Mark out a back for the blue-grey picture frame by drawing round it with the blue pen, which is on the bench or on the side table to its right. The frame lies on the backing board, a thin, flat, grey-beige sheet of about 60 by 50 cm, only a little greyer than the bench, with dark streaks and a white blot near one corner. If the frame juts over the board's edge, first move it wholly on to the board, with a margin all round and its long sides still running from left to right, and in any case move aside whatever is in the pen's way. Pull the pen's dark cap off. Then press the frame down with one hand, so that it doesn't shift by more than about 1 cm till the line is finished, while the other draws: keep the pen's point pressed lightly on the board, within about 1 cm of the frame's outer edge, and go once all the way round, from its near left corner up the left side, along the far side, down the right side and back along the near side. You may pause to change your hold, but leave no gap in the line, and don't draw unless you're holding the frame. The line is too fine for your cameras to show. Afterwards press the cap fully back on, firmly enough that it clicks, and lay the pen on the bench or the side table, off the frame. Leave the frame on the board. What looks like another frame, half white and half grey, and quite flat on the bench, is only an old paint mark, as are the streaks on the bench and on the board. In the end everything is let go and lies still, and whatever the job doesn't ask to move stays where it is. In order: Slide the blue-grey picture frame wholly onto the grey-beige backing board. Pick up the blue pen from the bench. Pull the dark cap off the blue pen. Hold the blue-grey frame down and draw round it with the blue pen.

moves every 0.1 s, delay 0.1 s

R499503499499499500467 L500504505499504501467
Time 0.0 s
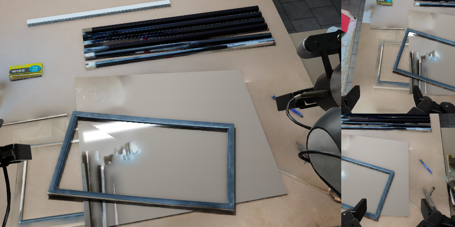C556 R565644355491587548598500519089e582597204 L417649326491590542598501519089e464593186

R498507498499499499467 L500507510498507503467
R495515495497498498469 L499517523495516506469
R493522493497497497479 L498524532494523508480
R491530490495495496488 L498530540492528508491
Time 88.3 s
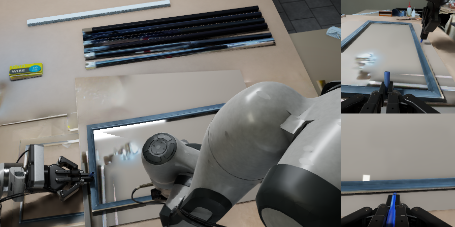C556 R504736338513599509598486517009e543575287 L442736355590539519521500402009e368628255

R499499501 L499506501
L499506501
R496500499 L499506501
R494500497 L499506501
R490501497 L499506501
R489503498 L499506501
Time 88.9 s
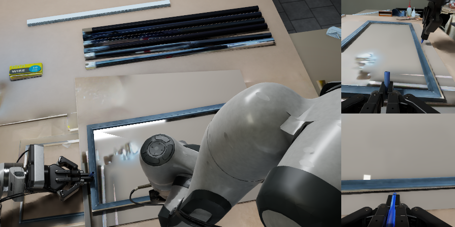C556 R502735337512599509598486517009e542575287 L442736355590539519521500402009e368628255

R487503499 L499506501
R486503498 L499506501
R486501497 L499506501
R486500497 L499506501
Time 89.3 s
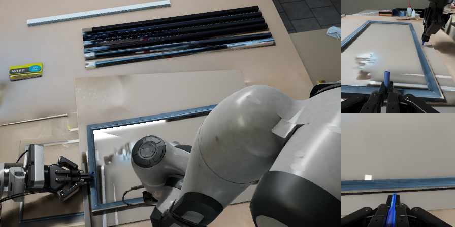C556 R498735336513599509598486517009e541576287 L442736355590539519521500402009e368628255

R487500497 L499506501
R488501498 L499506501
R488501499 L499506501
R487501498 L499506501
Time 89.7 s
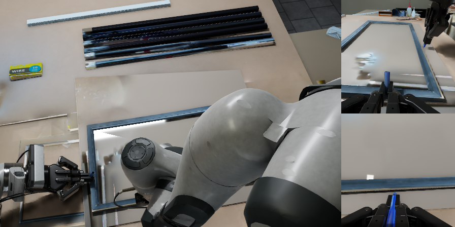C556 R493735335512599509598486517009e538577287 L442736355590539519521500402009e368628255

R487502498 L499506501
R488502498 L499506501
R488502499 L499506501
R486503498 L499506501
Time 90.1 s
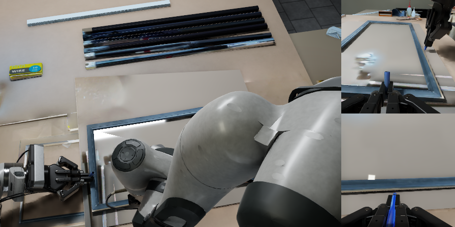C556 R489735335513599509598486517009e537577287 L442736355590539519521500402009e368628255

R486504497 L499506501
R486504497 L499506501
R486504497 L499506501
R486503496 L499506501
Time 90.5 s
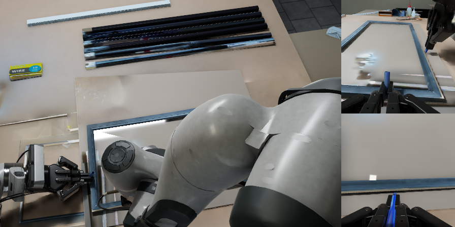C556 R485735334513599509598485517009e534579287 L442736355590539519521500402009e368628255

R481503497e490505500 L499506501
R479504497 L499506501
R487504498 L499506501
R487504497 L499506501
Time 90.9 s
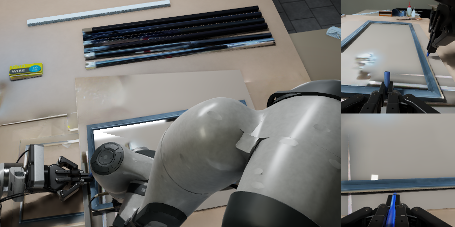C556 R480735333513599509598486517009e532580286 L442736355590539519521500402009e368628255

R485505496 L499506501
R485505496 L499506501
R485503496 L499506501
R485501496 L499506501
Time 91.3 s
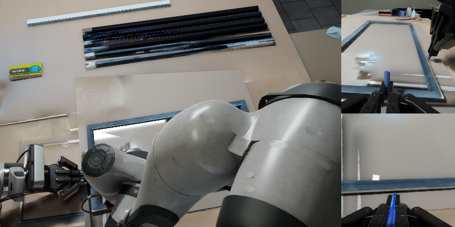C556 R474735332513599509598486517009e530581286 L442736355590539519521500402009e368628255

R486501496 L499506501
R487502498 L499506501
R487502498 L499506501
R487502498 L499506501
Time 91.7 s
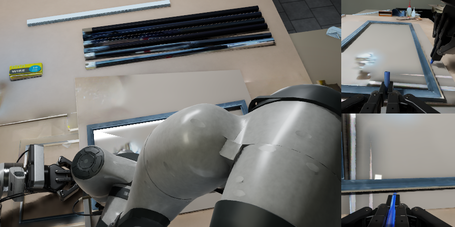C556 R470735331513599509598486517009e528582286 L442736355590539519521500402009e368628255

R487502497 L499506501
R487501498 L499506501
R487502498500500501491 L499506501
R487501498 L499506501
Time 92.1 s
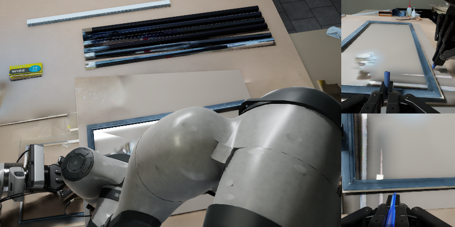C556 R465735330512599509598486517009e526583286 L442736355590539519521500402009e368628255

R488502497499500502491 L499506501
R486502497 L499506501
R487501498 L499506501
R487503498500501501491 L499506501
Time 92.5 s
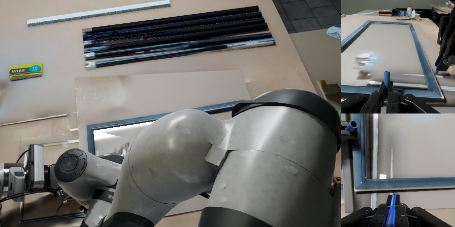C556 R461735329511599509598488517009e525584286 L442736355590539519521500402009e368628255

R487503498500506502491 L499506501
R487503498500509503491 L499506501
R486503497500510503491 L499506501
R486502497501510502491 L499506501
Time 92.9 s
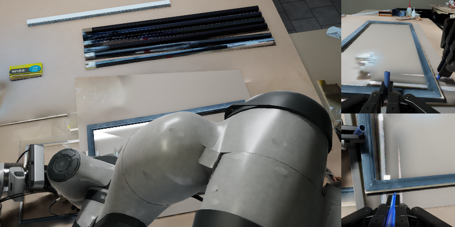C556 R455735329509599508599491506009e523585286 L442736355590539519521500402009e368628255

R486501497501509502491 L499506501
R486502498501509502491 L499506501
R488503499501510502491 L499506501
R487504499501510503491 L499506501
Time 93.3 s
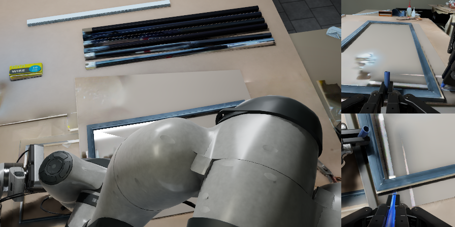C556 R451735327507599508600493494009e521586285 L442736355590539519521500402009e368628255

R486504497501509503491 L499506501
R486505497501509503491 L499506501
R491504498500506502491 L499506501
R492503499500505502491 L499506501
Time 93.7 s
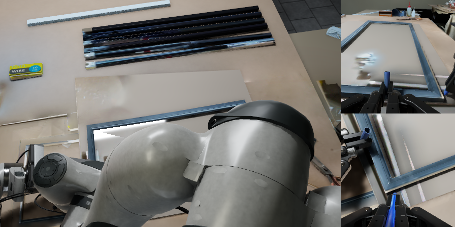C556 R447735327506599509598496481009e519588284 L442736355590539519521500402009e368628255

R490502499500506502491e495504499 L499506501
R489502499500505502491 L499506501
R491503499 L499506501
R492505499 L499506501
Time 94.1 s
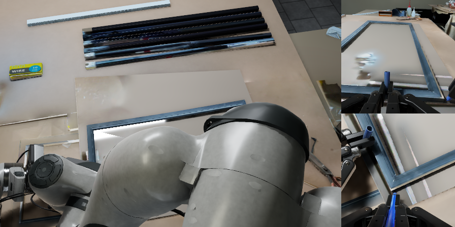C556 R444735326504600509597498475009e518588284 L442736355590539519521500402009e368628255

R491505499500500501491 L499506501
R492504499 L499506501
R495504499 L499506501
R496504500 L499506501
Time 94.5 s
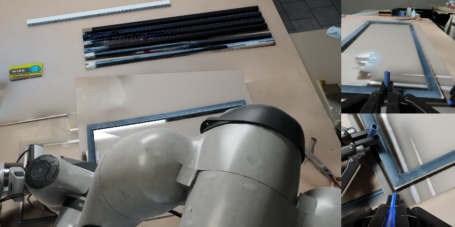C556 R442735326504600509597499474009e517589284 L442736355590539519521500402009e368628255

R497503500 L499506501
R497502500 L499506501
R497501500 L499506501
R497501500 L499506501
R498501500 L499506501
R498502500 L499506501
R498503500 L499506501
R499503500 L499506501
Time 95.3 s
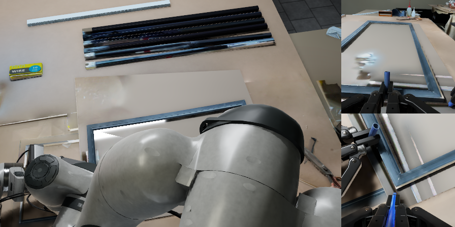C556 R442735326504600509597499474009e518589284 L442736355590539519521500402009e368628255

R499503500 L499506501
R499502500 L499506501
R499494500 L499506501
R499486500 L499506501
R502464504500499502491 L499506501
R508447508499498503491 L499506501
R521446524497492510491 L499500501
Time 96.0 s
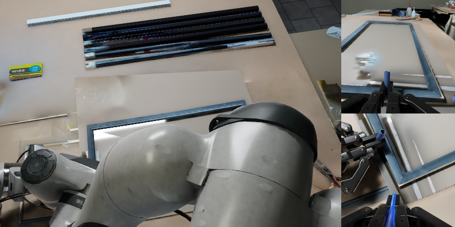C556 R441723328500600509597502476009e525584283 L442736355590539519521500402009e368628255

R530457536495488515491 L499494501
R533469543494488518491 L501477503500499502491
R519480524496492511491 L502478503
R513480517497492511491 L503470502
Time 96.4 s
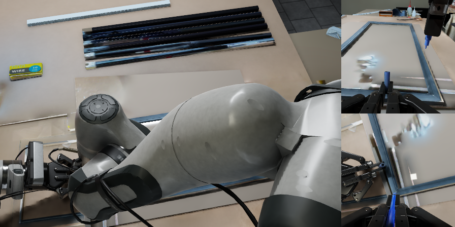C556 R453710341481598503598519489009e540575284 L442731355589541519521500402009e369625254

R511486513498493509491 L502484502
R522478528498492512491 L511471512500498503491
R514482518498493509491 L510481510499498503491
R517477524497492513491 L519470517499498506491
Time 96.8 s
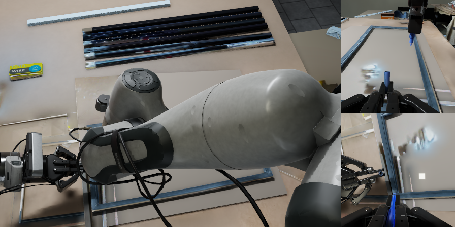C556 R459703350467594498594533499009e547573284 L445722358588543520522501403009e371619252

R513485516498493509491 L509483510500499503491
R520475529499492514491 L517475519499497505491
R524469534499488517491 L524472524499496507491
R530463542499488521491 L530466529499497509491
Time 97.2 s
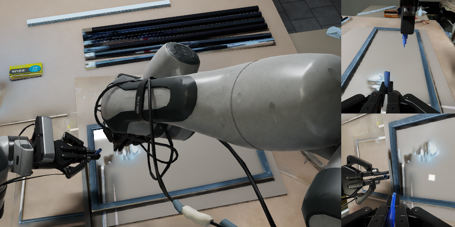C556 R466694359452588493587548509009e553571284 L451713364584549523525502403009e376610255

R531465540499488520491 L528469524498497508491
R513480526500491515491 L518477516499498503491
R501493518499494511491 L515480509500499501491
R494504508500497506491 L510487505
